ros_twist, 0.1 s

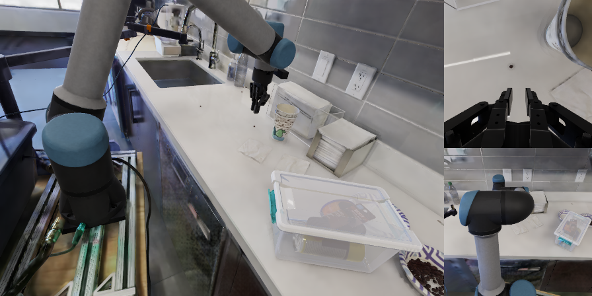R 586 225 101, 1 0 -100, -9 -100 0, 20. Camera 87 -486 478, 39 73 -57, 91 -39 12

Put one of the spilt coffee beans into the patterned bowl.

twist: {linear: {x: 0.000, y: -0.005, z: 0.001}, angular: {x: 0.02, y: -0.03, z: 0.00}}
gripper: {position: 0.020}
